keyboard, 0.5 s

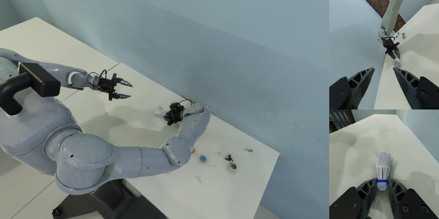R 18 868 608, -64 64 43, 56 1 83, 22. L -185 716 669, 97 23 -10, -24 76 -60, 49. Camera 883, 1 80 60, 100 -1 0

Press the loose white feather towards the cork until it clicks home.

R> z12
